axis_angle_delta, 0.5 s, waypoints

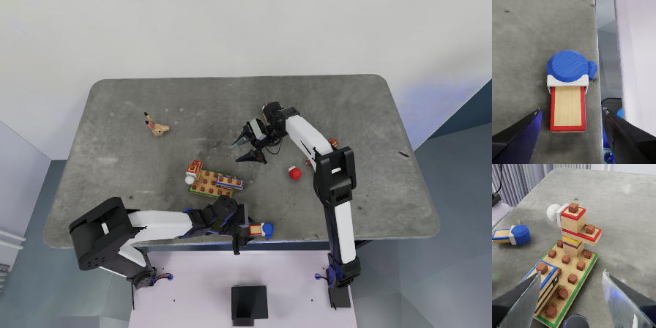R 374 22 140, -29 86 -41, 95 30 -5, 53. L 141 -32 32, 4 -71 -71, -100 -7 1, 53. Camera -90 -9 918, 48 0 -88, 0 -100 0

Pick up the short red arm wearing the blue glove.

right position: 0.0 0.0 0.0; gripper: 5.3
left position: 0.3 -1.0 -0.6; rotation: -0.36 -0.92 0.12 0.7; gripper: 0.7
